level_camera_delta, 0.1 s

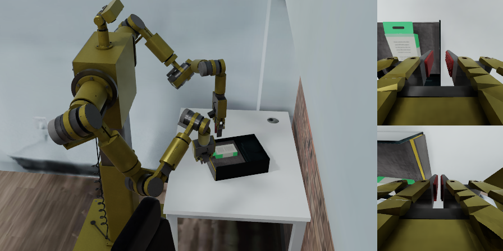R 64 1238 1532, 1 87 48, -96 14 -23, 5. L 140 1200 1698, 0 100 0, -23 0 97, 24. Camera 1324, 0 56 83, 100 0 0

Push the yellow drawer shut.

R497490492500500500521 L500490501500500500502
